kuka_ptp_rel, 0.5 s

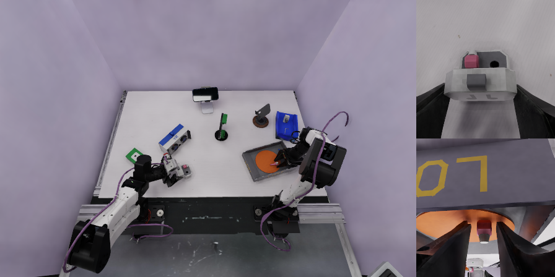R joints -26 100 59 -57 -9 54, 239 -358 31, -4 21 -98, -99 -16 1, 29. L joints -14 43 7 4 44 29, 185 148 64, 42 -82 -39, -90 -42 -8, 68. Camera -173 11 951, 52 -1 -85, -1 -100 0

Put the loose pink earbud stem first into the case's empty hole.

R: PTP_REL {A1 -0.30, A2 -0.26, A3 -0.29, A4 0.43, A5 -0.16, A6 -0.11}
R: GRIP(0.0)
L: GRIP(27.2)
